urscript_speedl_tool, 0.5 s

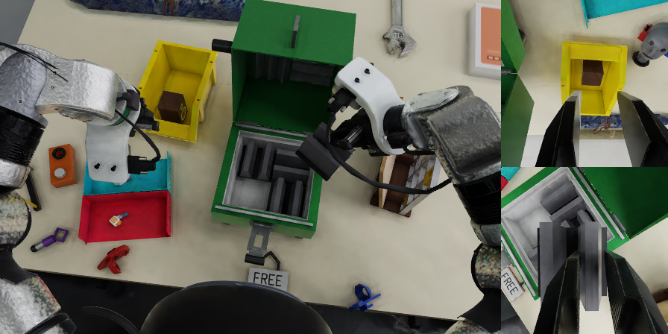R 122 492 262, -48 81 32, 69 13 71, 14. L -163 492 285, 3 94 33, -99 -1 12, 24. Camera 683, 0 92 40, 100 0 0

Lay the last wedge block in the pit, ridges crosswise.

speedl(in_tool([0.034, -0.140, 0.174, 0.34, -0.20, -0.83]), a=5) # right
rq_move(255) # right
speedl(in_tool([0.000, 0.000, 0.000, 0.00, 0.00, 0.00]), a=5) # left
rq_move(178) # left
